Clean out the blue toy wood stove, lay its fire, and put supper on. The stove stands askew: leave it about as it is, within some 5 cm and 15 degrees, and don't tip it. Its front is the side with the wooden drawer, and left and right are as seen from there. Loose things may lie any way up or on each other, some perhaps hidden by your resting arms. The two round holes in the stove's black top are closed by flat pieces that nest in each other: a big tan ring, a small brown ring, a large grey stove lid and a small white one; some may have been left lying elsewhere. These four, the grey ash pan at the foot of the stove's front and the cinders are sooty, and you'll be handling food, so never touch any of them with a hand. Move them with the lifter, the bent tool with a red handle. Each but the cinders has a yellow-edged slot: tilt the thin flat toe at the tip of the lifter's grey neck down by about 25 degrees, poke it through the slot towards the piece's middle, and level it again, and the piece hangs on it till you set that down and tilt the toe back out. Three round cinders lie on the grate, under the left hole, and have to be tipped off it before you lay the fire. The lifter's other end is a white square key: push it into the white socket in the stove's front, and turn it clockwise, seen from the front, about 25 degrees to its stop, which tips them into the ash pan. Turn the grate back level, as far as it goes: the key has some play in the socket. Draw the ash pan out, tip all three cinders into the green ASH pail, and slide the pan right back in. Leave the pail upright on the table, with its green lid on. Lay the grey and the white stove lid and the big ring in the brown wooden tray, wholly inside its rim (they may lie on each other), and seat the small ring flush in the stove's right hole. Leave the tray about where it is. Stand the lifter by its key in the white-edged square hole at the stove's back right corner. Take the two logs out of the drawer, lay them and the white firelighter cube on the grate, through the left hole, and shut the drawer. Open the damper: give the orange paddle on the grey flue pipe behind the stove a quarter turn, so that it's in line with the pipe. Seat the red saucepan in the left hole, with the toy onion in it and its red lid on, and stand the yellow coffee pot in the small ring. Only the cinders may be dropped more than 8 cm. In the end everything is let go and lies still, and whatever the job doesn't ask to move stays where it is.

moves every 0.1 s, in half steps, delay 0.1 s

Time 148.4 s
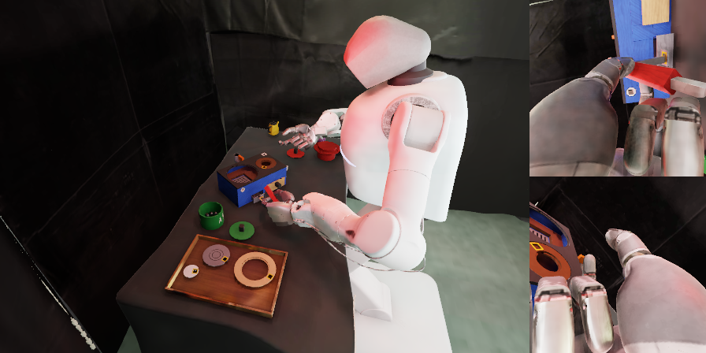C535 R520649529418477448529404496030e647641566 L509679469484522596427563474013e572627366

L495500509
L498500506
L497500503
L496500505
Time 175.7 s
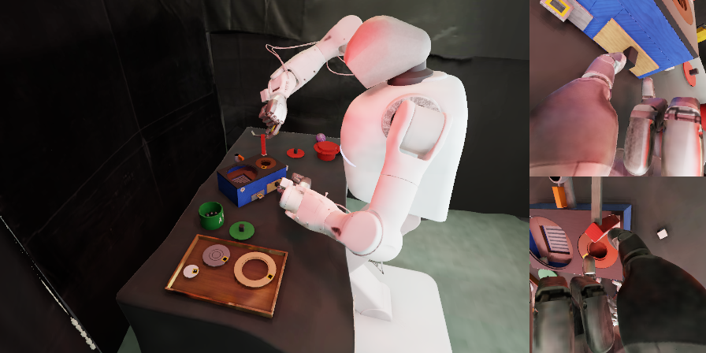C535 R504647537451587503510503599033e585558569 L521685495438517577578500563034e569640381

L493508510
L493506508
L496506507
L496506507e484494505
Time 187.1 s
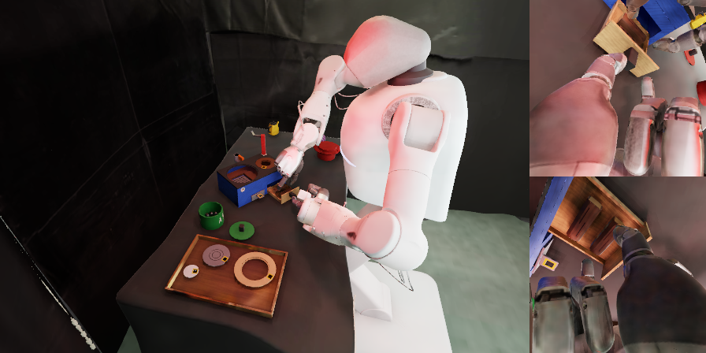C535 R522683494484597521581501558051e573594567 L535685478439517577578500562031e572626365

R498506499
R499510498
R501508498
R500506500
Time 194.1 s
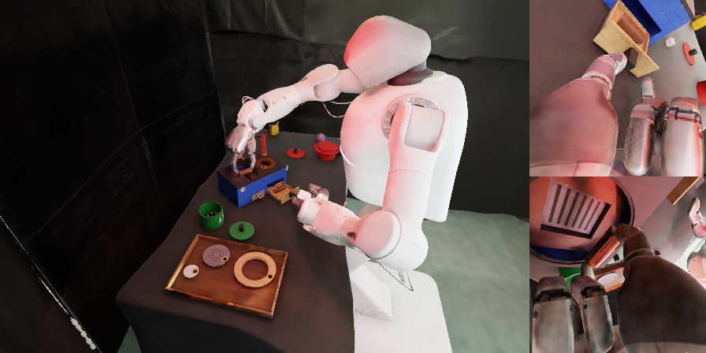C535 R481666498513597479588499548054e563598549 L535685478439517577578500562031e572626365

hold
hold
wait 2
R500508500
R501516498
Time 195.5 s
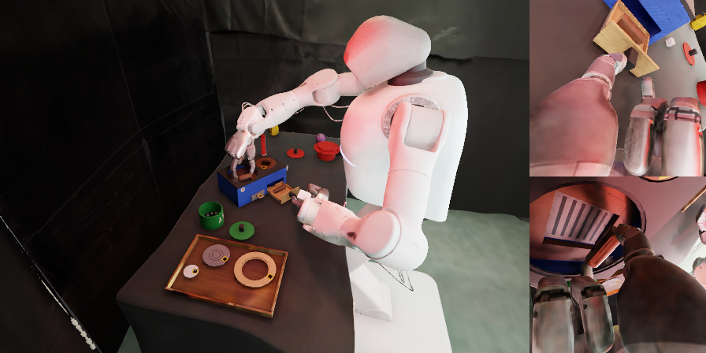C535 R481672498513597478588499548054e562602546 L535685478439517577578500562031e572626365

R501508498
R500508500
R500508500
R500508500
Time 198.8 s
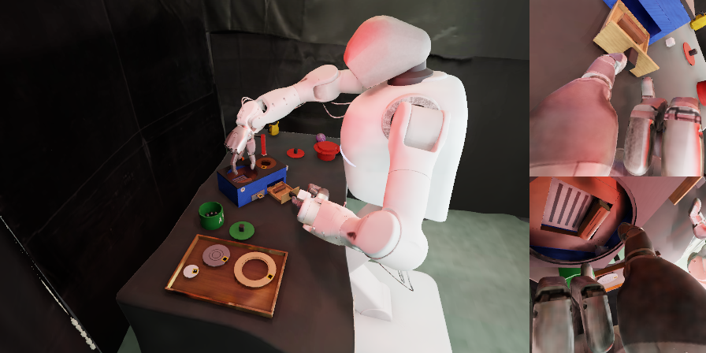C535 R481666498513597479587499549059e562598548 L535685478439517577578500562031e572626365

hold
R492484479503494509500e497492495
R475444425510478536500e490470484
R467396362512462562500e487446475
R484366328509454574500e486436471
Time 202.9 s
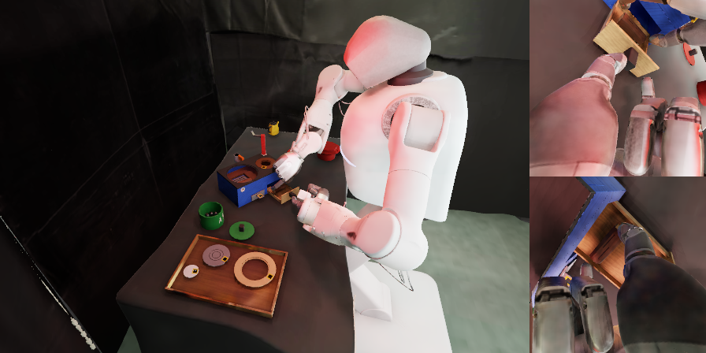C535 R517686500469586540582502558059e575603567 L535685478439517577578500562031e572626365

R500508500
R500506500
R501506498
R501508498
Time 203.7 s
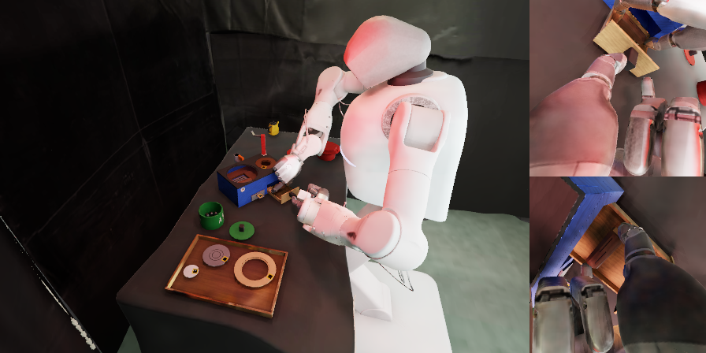C535 R517689500469586540582502558058e575605566 L535685478439517577578500562032e572626365

R500500500500500500495
R500500500500500500495
R500500500500500500495
R500500500500500500495
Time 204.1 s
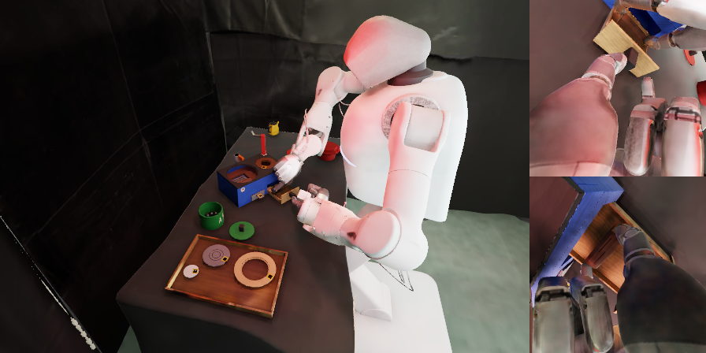C535 R517689500469586540582502558054e575605566 L535685478439517577578500562032e572626365

R500500500500500500495
R500500500500500500507
hold
hold
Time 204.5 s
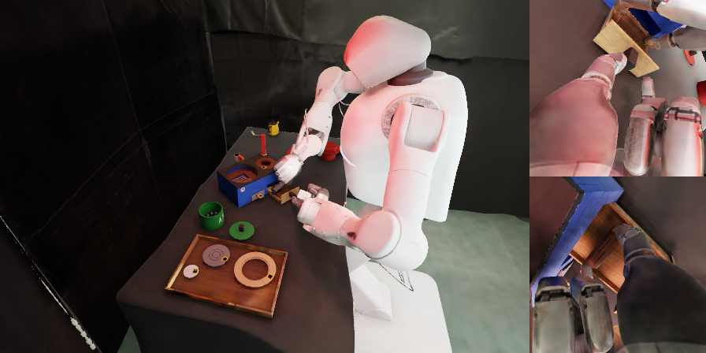C535 R517689500469586540582502558054e575605566 L535685478439517577578500562032e572626365

hold
R500490500
R500480500
R500478500
R500478500
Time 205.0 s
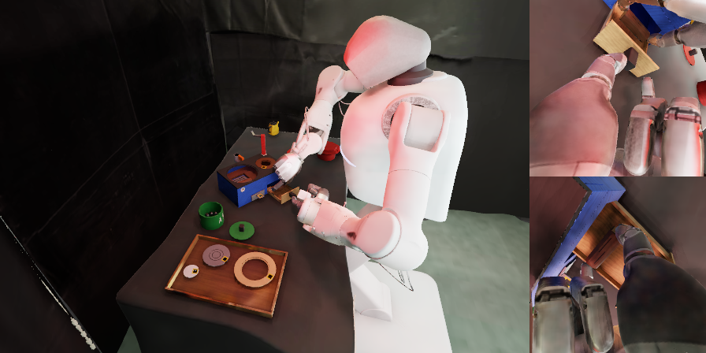C535 R517686500469586540581503558054e575604566 L535685478439517577578500562032e572626365

R500476500
R499476502
R499478502
R500478500
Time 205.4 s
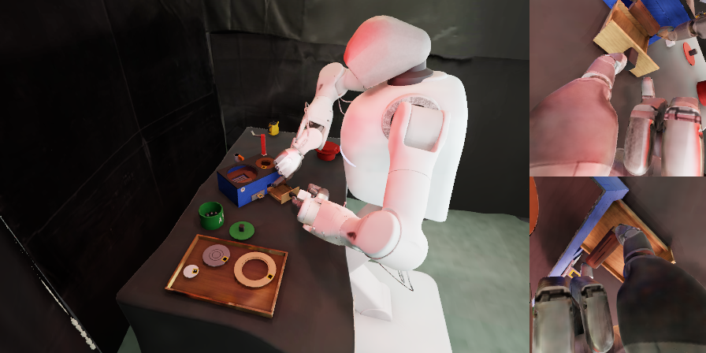C535 R517681500469586540581503558054e575601568 L535685478439517577578500562032e572626365

R502488501
hold
hold
hold
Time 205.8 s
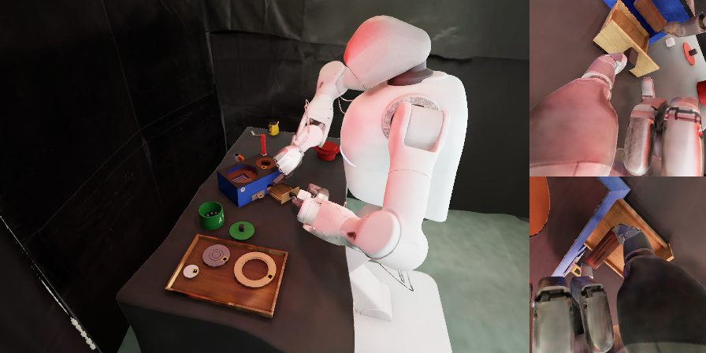C535 R517679500469586540582503558054e575600568 L535685478439517577578500562032e572626365

R486496490498498501500e494498494
R452480460494488506500e478494477
R413458423489476515500e462488455
R390440393487466521500e452482437
R390424374489458524500e450478424
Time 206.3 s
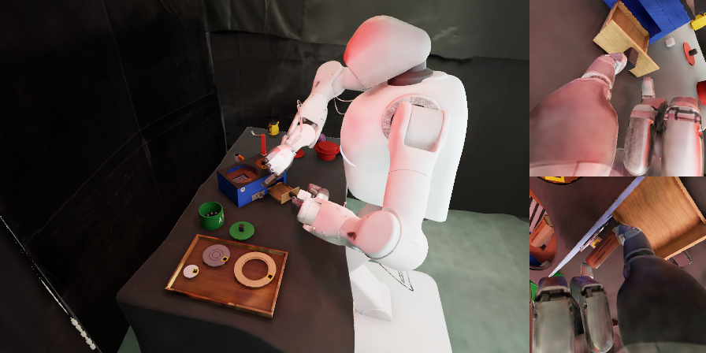C535 R503673489458585530573512567054e570598561 L535685478439517577578500562032e572626365

R404414370490454524500e455476421
R425418381495458522500e464478426
R450434405499466516500e475482438
R474460442501478511500e486488462
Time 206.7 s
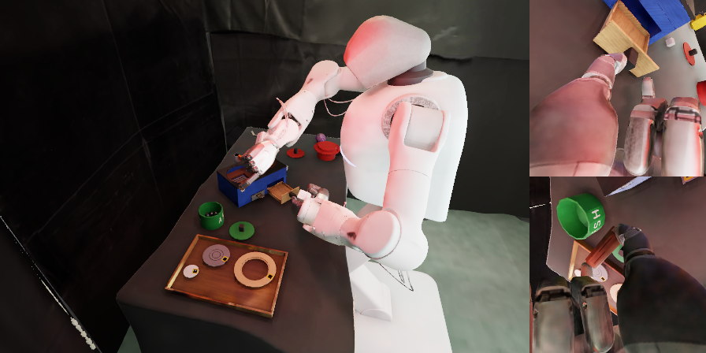C535 R484656463438578509545526585054e561594546 L535685478439517577578500562032e572626365

R492484479501492504500e496496486
R499496496
hold
hold
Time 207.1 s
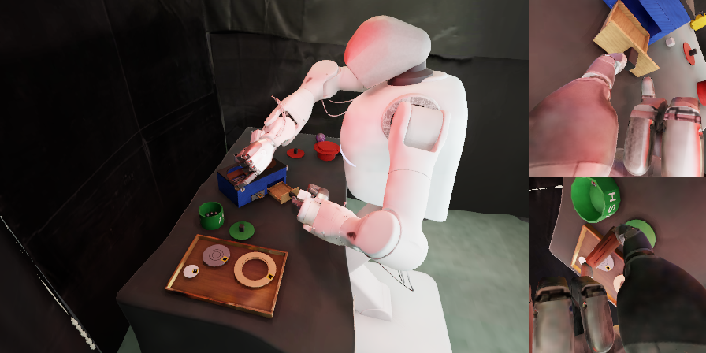C535 R482652458435576505539528588054e560592543 L535685478439517577578500562032e572626365

hold
R479516556505518491500e505504512
R452552686515558471500e514510542
R460576774520586456500e525514562
R489558720513568464500e523512549
R502522589505526485500e510504522
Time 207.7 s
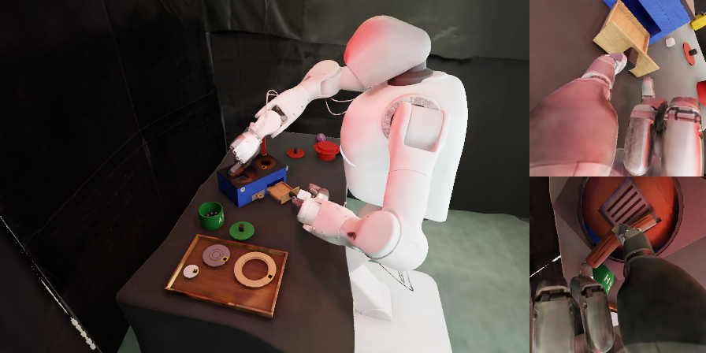C535 R475663498463585537577506564054e563594550 L535685478439517577578500562032e572626365

R502504513
hold
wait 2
R501510498
R500518500
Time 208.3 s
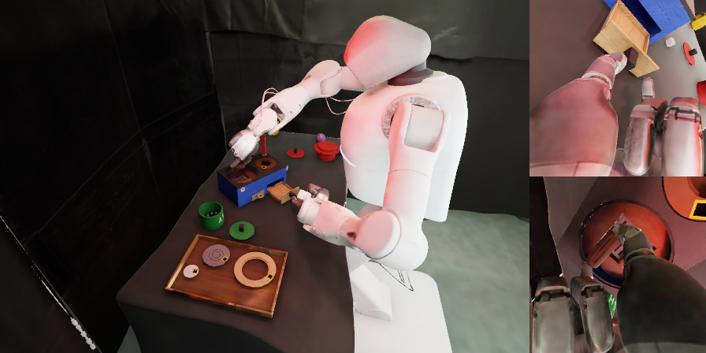C535 R475665505469586540581502559054e564595552 L535685478439517577578500562032e572626365

R500518500
R498514499
R499514498e494488492
R501514498e494486492
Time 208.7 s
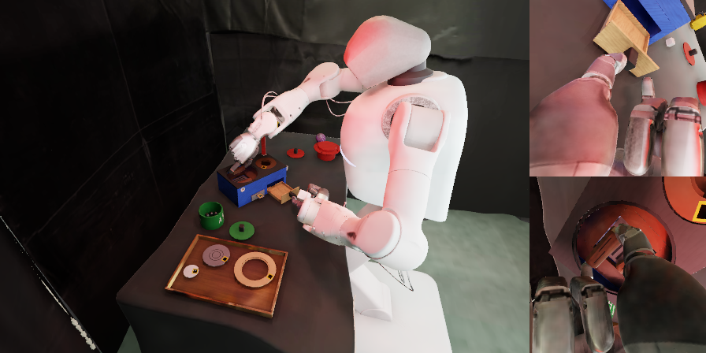C535 R475669505469586540581502559054e564596551 L535685478439517577578500562032e572626365

R498508499
R498506499
R500506500
R500508500
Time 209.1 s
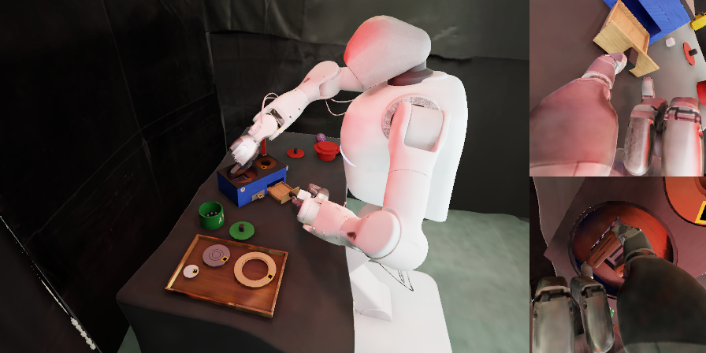C535 R475671505469586540581502559054e563595550 L535685478439517577578500562032e572626365

R498508499
R498508499
R500508500
R501506498
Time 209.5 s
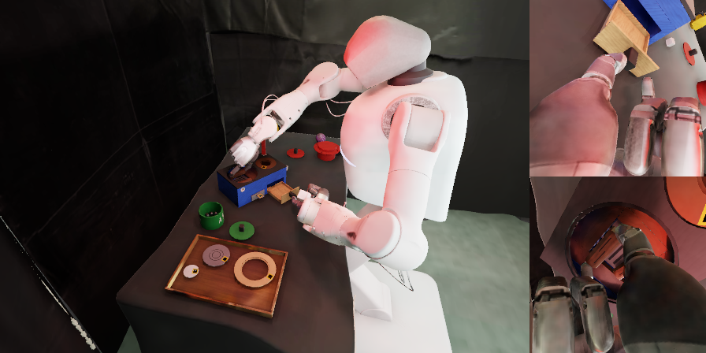C535 R475673505469586540581502559054e563596550 L535685478439517577578500562032e572626365

R498506499e497494495
R498504499e497492495
R498502499
R498506499
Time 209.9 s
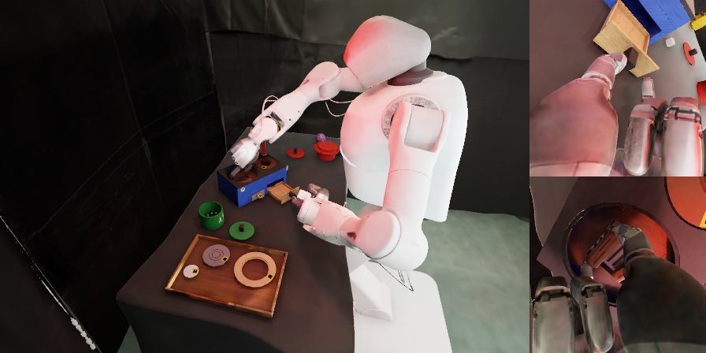C535 R475674505469586540581502559054e562596549 L535685478439517577578500562032e572626365

R501506498
R501506498
R500508500
R498508499
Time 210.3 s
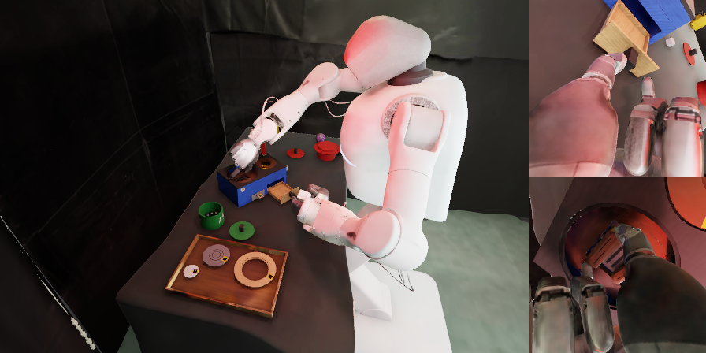C535 R475675505469586540581502559054e562596548 L535685478439517577578500562032e572626365

hold
hold
hold
hold
R500500500500500500514
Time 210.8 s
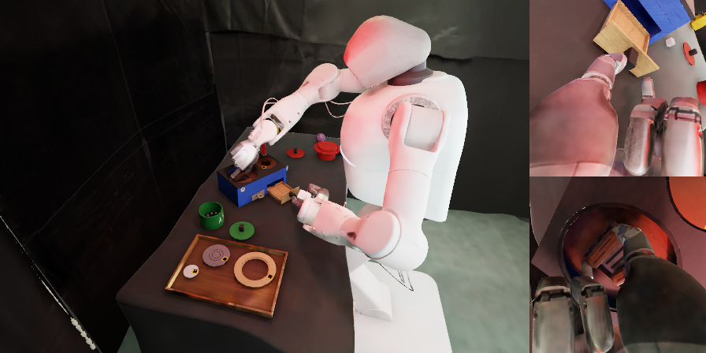C535 R475676505469586540581502559054e562597548 L535685478439517577578500562032e572626365

R500500500500500500508
hold
hold
hold
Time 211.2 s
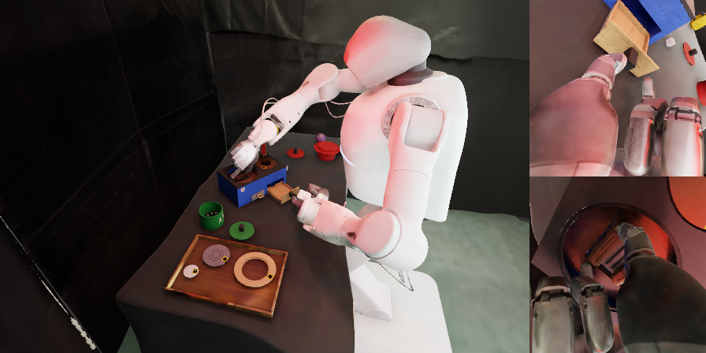C535 R475676505469586540581502559059e562597548 L535685478439517577578500562032e572626365

R500488500
R500476500
R499474502
R501474502
R502474501
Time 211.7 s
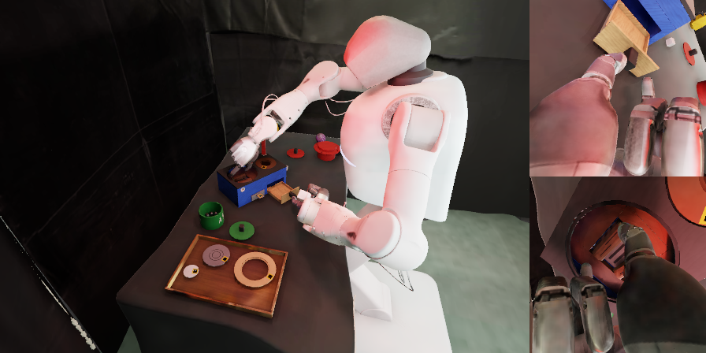C535 R475672504469586540581502559059e562594549 L535685478439517577578500562032e572626365

R500474500
R500474500
R499474502
R499486502
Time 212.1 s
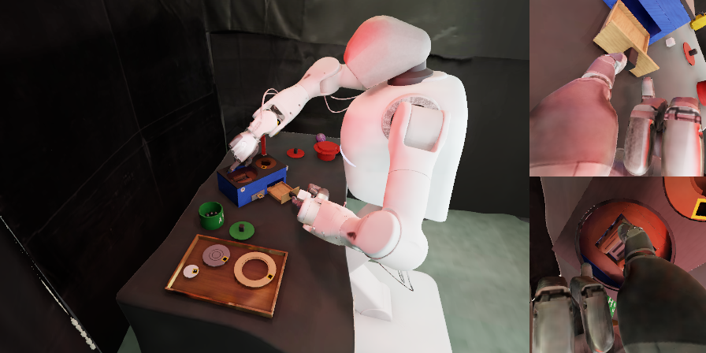C535 R475666504469586540581502559059e563592550 L535685478439517577578500562032e572626365

hold
hold
hold
L499506502500500500467
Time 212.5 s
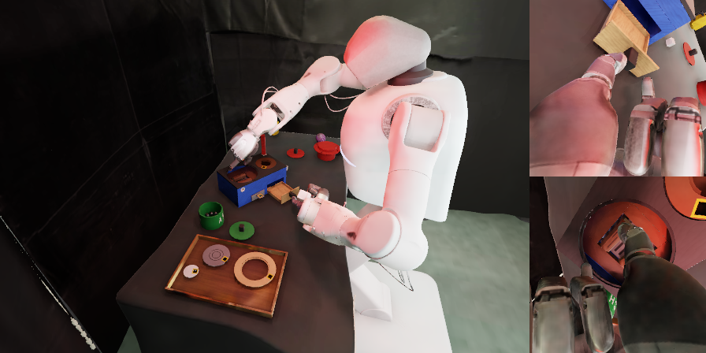C535 R475665504468586540581502559059e563591551 L535685478439517577578500562032e572626365

L498512506500500500467
L498512508
L496512505
L496514505
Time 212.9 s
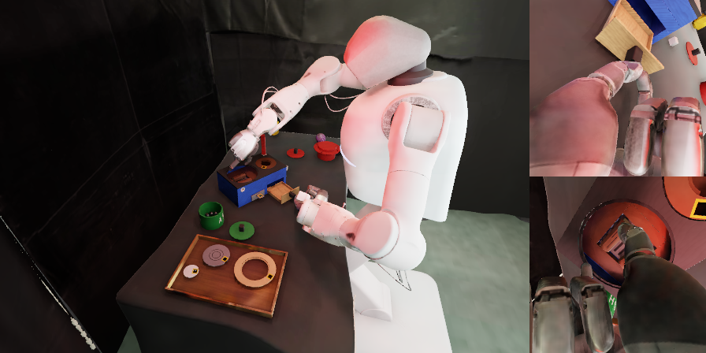C535 R475665505469586540581502559059e563591551 L534687478438518577578500563000e572628366

L498514506
L498512508
L496512507
L496506507
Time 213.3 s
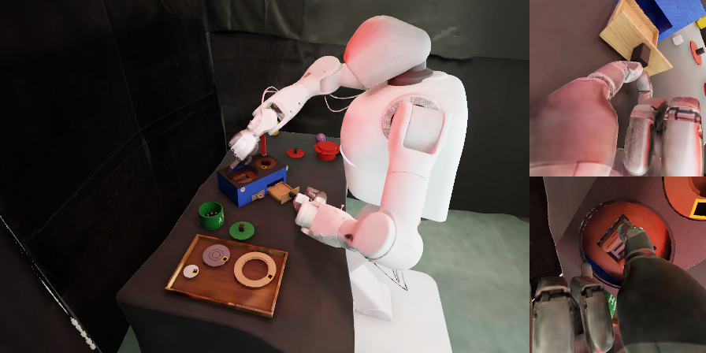C535 R475665505469586540581502559059e563591551 L534690479438518577578500563000e572630368

L493500508
L487500515
L483500522
L485498521
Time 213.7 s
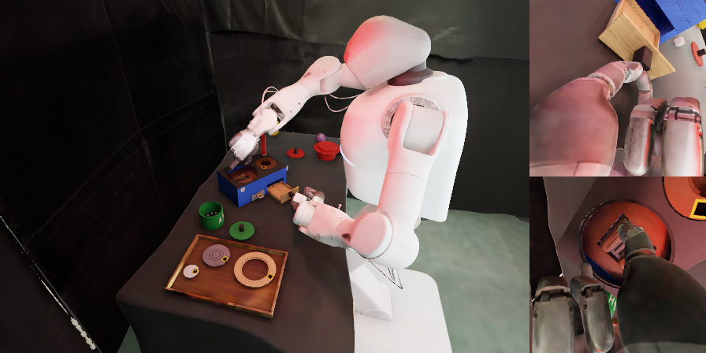C535 R475665505469586540581502559059e563591551 L532691482439518577578500562000e571632370

L485498521
L483498522
L483498520
L483498520
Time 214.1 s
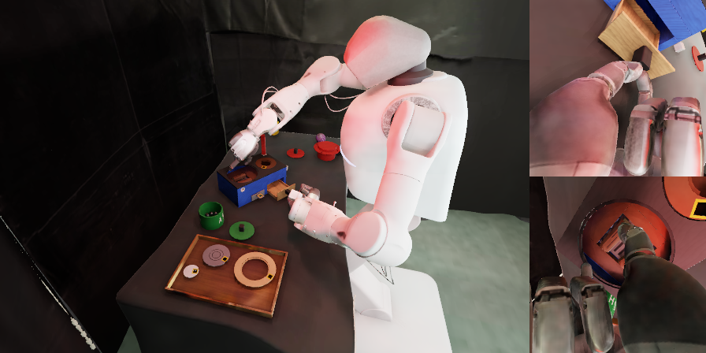C535 R475665505469586540581502559059e563591551 L528691486439518577578500562000e569635374

L483498520
L485498521
L490498512
L493498510
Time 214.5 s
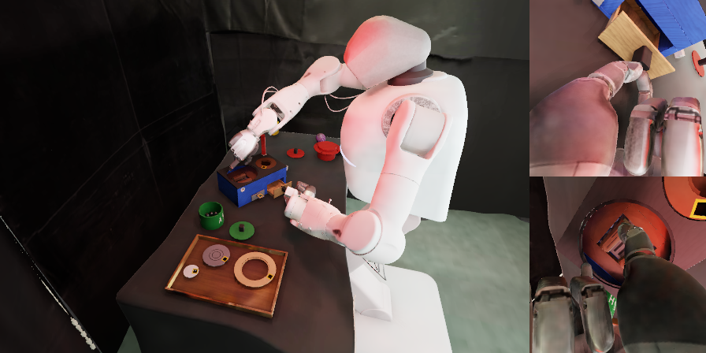C535 R475665505469586540581502559059e563591551 L525691490439518577578500562000e568637378

L490498514
L489498515
L490498514
L491498510
